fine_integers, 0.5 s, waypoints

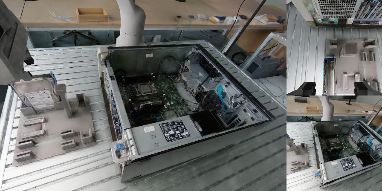R 444 -153 198, -12 16 -98, 82 58 -1, 50. Camera 678 170 478, -67 -4 -74, -24 96 16
44380,-15290,19845,-13621,-26215,-1295,4979

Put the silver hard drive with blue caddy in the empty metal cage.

44891,-18202,19916,-13593,-26187,-1389,4973
